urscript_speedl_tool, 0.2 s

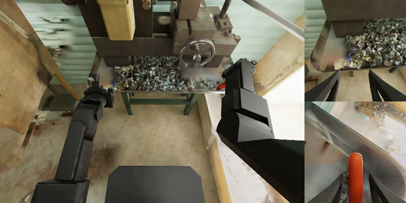R 408 557 445, 20 93 32, 55 16 -82, 44. L -188 475 340, 9 44 89, 100 0 -10, 48. Base. Camera 586, 1 86 50, 100 -1 0

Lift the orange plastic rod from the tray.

speedl(in_tool([-0.002, 0.000, 0.004, 0.00, 0.00, 0.00]), a=5) # right
rq_move(142) # right
speedl(in_tool([0.000, 0.000, 0.000, 0.00, 0.00, 0.00]), a=5) # left
rq_move(132) # left
set_base([0.000, 0.000, 0.00])
